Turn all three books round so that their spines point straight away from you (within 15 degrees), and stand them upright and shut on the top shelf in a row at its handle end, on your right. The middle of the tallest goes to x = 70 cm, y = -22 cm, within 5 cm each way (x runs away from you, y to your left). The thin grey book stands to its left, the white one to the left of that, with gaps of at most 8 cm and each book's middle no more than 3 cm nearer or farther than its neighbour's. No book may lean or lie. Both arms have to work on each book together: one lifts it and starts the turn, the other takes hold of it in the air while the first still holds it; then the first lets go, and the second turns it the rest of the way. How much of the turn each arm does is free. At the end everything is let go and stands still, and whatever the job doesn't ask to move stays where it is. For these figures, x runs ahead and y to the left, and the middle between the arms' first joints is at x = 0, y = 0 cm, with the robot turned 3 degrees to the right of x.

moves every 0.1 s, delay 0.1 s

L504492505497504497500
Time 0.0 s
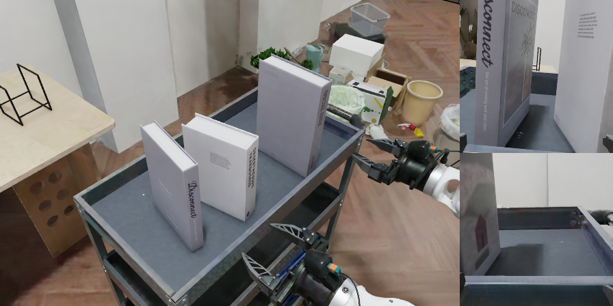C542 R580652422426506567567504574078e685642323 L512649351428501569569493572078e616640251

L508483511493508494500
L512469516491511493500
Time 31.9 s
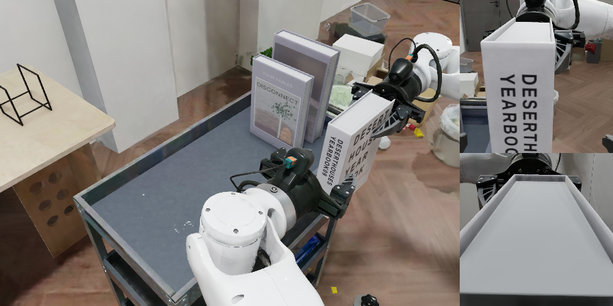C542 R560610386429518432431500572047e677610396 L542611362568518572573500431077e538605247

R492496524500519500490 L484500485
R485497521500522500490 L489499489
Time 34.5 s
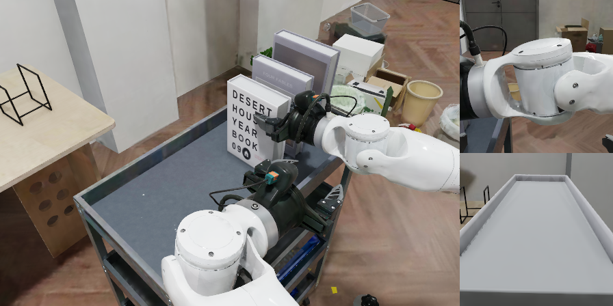C542 R518628428428518568569500573047e640630366 L536611356567518572573500432077e536599243

R499501498
R499501498
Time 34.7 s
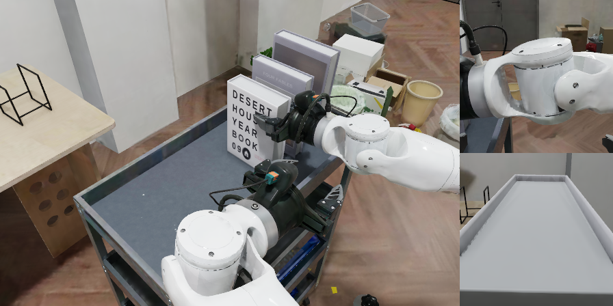C542 R518628428428518568569500573047e640630366 L536611356567518572573500432077e536599243

R499501498
hold
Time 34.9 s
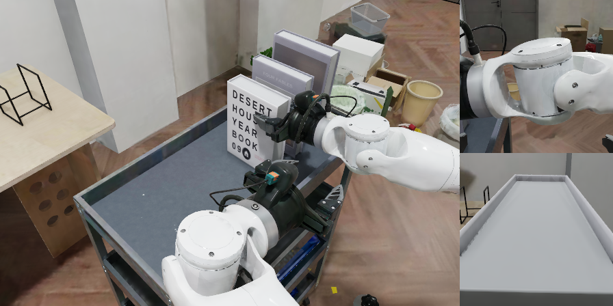C542 R518628428428518568569500573047e640630366 L536611356567518572573500432077e536599243

hold
hold
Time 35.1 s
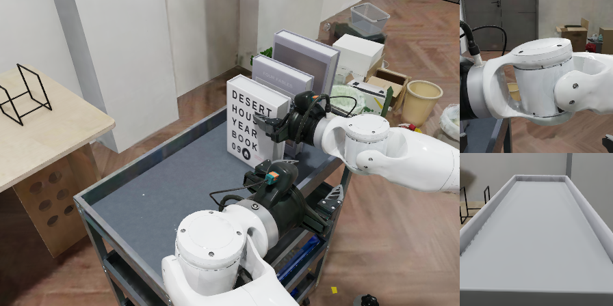C542 R517628427428518567569500573047e640630366 L536611356567518572573500432077e536598243

hold
R500501500500500500519
R500501500500500500519
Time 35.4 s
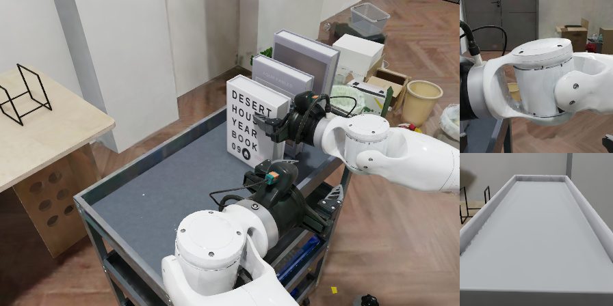C542 R517628427428518567569500573048e640630366 L536611356567518572573500432077e536598243

R500501500500500500515
hold
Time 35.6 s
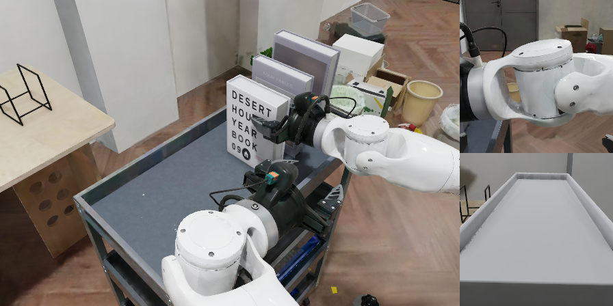C542 R517629427428518567568500573063e640630366 L536611356567518572573500432077e536598243

hold
hold
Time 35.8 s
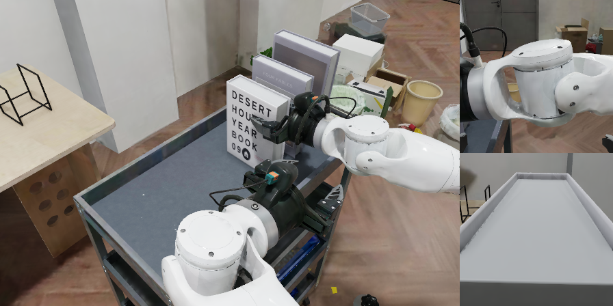C542 R517629427428518567568500573064e640630366 L536611356567518572573500432077e536598243

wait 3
R506499496
R511499491
R520501483
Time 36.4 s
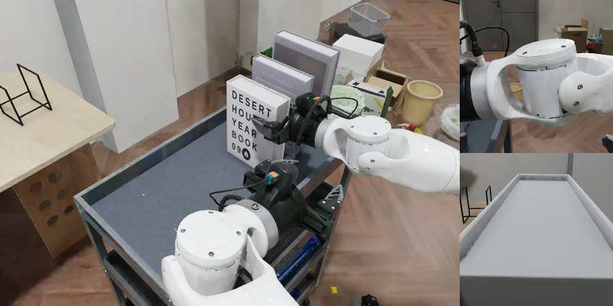C542 R518628426428518567568501573064e641631365 L536611356567518572573500432077e536598243

R527501477
R531500471
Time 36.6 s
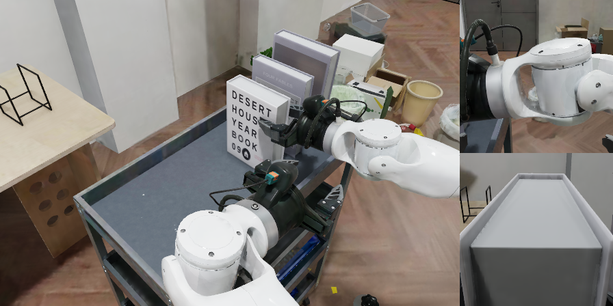C542 R523628422428518567569501573064e645634363 L536611356567518572573500432077e536598243

R534499469
R531496471500500500514
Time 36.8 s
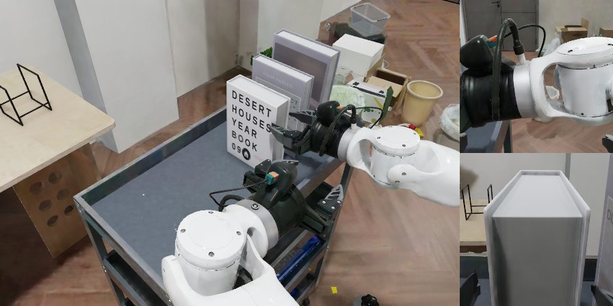C542 R529627416428518568569501573064e651637361 L536611356567518572573500432077e536598243

R528495475500500499514
R520493482500499500508
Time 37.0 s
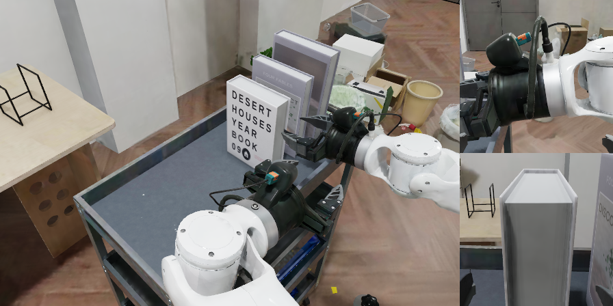C542 R535627411429518568569501573072e656639358 L536611356567518572573500432077e536598243

R514494487
R507497494e504503493
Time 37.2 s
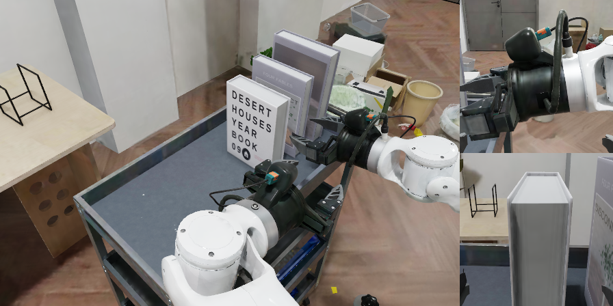C542 R539625407428518567568501573076e660640357 L536611356567518572573500432077e536598243

R502499497e500502494
hold
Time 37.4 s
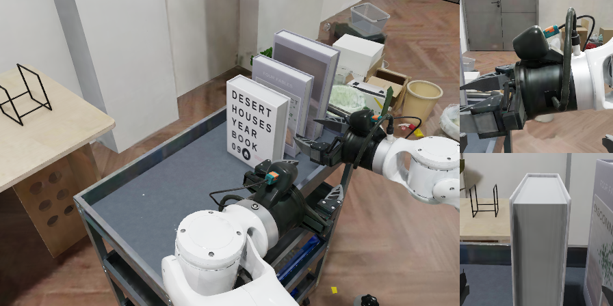C542 R540625406428518567568500573076e661641356 L536611356567518572573500432077e536598243

hold
hold
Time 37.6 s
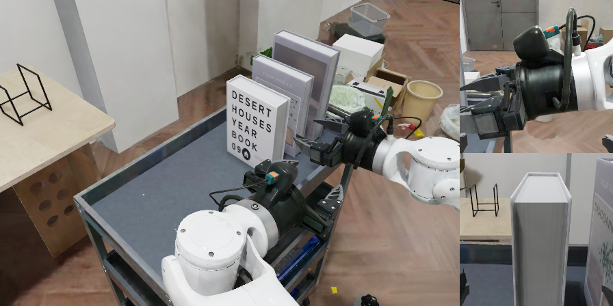C542 R540625406428518567568501573076e661641355 L536611356567518572573500432077e536598243

hold
hold
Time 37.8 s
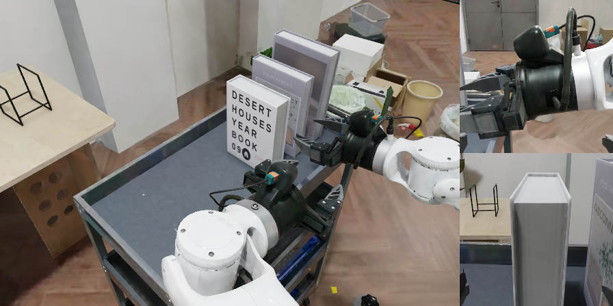C542 R540625406428518567568501573076e661641355 L536611356567518572573500432077e536598243

hold
hold
